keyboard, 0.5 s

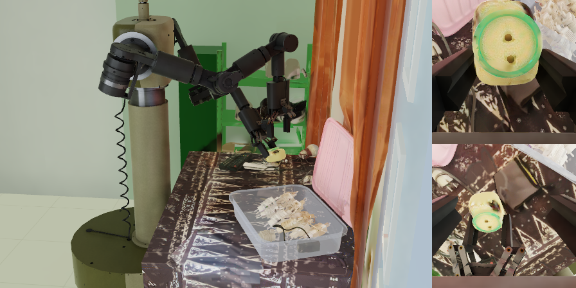R 230 620 1795, 5 100 -5, -74 0 -67, 76. L 213 719 1853, 45 68 -58, -67 -18 -72, 52. Base. Camera 864, 0 34 94, 100 0 0

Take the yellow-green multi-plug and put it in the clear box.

R> d2 r1 w11 e1 z2 L> a6 r6 s16 k1 e11 l4 x11
